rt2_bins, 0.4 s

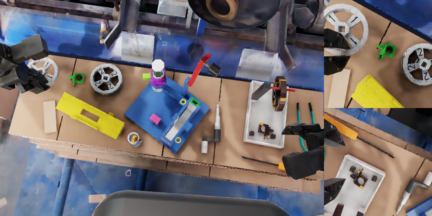R 294 -304 19, 17 15 -97, 88 41 21, 59. L 364 418 -20, 9 -17 -98, -89 -47 0, 11. Camera 148 24 773, 25 4 -97, 16 -99 0

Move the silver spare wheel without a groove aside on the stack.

0 119 148 135 155 171 63 107 128 127 112 128 128 128 255
